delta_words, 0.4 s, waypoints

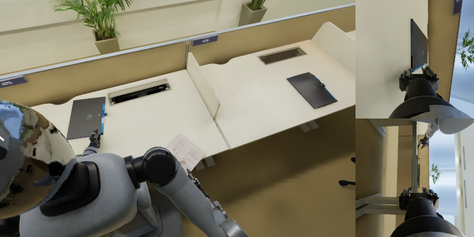R 75 1063 275, -49 5 87, -3 -100 5, 43. L -521 1034 521, -17 43 88, -8 -90 43, 45. Camera 1066, 1 85 53, 100 -1 0

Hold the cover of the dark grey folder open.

R left 8 down 1 away 11 tipaway 1 tipleft 1 open 1 L down 1 away 4 tipaway 0 open 1
